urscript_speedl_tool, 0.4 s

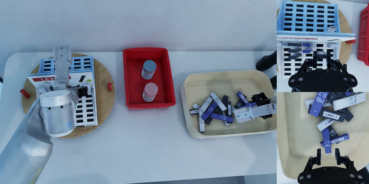R 507 775 256, 5 96 26, -32 -23 92, 31. L -133 684 266, -6 84 54, 99 -2 14, 19. Camera 868, 9 93 36, 100 -10 0

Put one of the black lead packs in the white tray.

speedl(in_tool([-0.007, -0.005, 0.021, -0.03, -0.14, -0.15]), a=5) # right
rq_move(142) # right
speedl(in_tool([0.016, -0.001, 0.014, 0.03, -0.05, 0.02]), a=5) # left
rq_move(229) # left
